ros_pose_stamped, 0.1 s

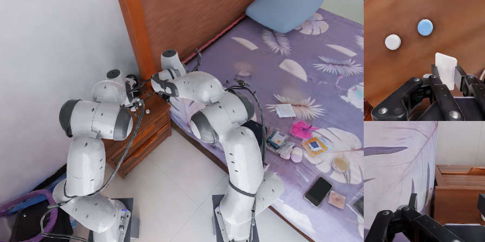R 631 -18 123, 1 -2 -100, -71 71 -2, 87. L 620 247 49, 11 -5 -99, -26 96 -7, 29. Camera -141 -49 1135, 51 -1 -86, -3 -100 -1
right_pose: {position: {x: 0.6310, y: -0.0180, z: 0.1225}, orientation: {x: 0.383, y: -0.924, z: 0.009, w: 0.001}}
right_gripper: {position: 0.0874}
left_pose: {position: {x: 0.6196, y: 0.2472, z: 0.0491}, orientation: {x: -0.131, y: 0.990, z: -0.031, w: 0.050}}
left_gripper: {position: 0.0287}

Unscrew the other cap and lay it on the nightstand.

right_pose: {position: {x: 0.6252, y: -0.0183, z: 0.1234}, orientation: {x: 0.384, y: -0.923, z: 0.002, w: 0.005}}
right_gripper: {position: 0.0871}
left_pose: {position: {x: 0.6306, y: 0.2455, z: 0.0354}, orientation: {x: -0.127, y: 0.990, z: -0.033, w: 0.055}}
left_gripper: {position: 0.0002}
